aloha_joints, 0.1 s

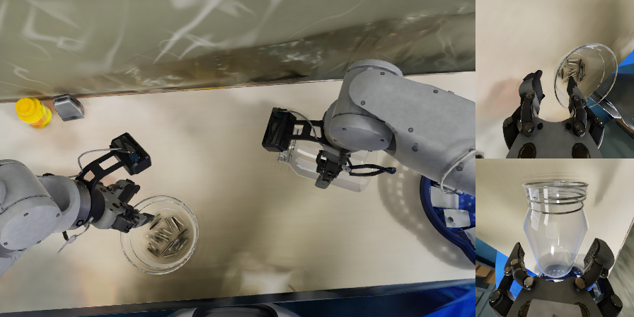R joints 17 -56 -25 -90 -1 -18 70, 437 -162 62, 1 0 -100, 96 -27 1, 121. L joints 61 -31 -55 -119 15 -3 -71, 332 185 54, 11 -43 -90, -68 -69 25, 45. Camera 233 3 797, 25 0 -97, 1 -100 0
[1.064, -0.537, -0.965, -2.071, 0.268, -0.051, -1.241, 0.38, 0.298, -0.978, -0.434, -1.575, -0.019, -0.311, 1.227, 1.00]

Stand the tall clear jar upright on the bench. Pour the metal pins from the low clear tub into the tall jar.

[1.024, -0.517, -0.906, -2.065, 0.257, -0.045, -1.208, 0.37, 0.295, -0.988, -0.464, -1.568, -0.024, -0.305, 1.197, 1.00]
